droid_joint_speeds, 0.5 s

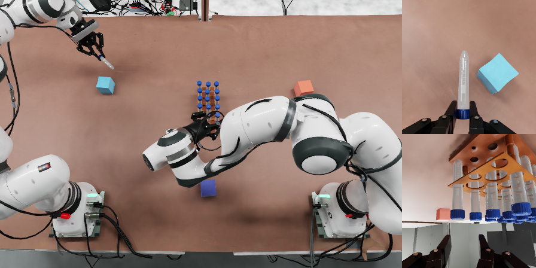R joints 60 52 27 -82 -65 70 -31, 314 -39 142, 64 -67 -39, 73 69 1, 42. L joints 30 50 -38 -79 11 103 128, 640 498 117, -32 -30 -90, -71 70 2, 20. Camera -91 18 1045, 35 1 -94, 0 -100 -1

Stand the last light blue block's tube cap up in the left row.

[-0.06, -0.10, -0.01, -0.07, 0.01, -0.05, -0.04, 0.53, -0.19, -0.12, 0.25, -0.02, -0.20, 0.01, -1.54, 1.00]
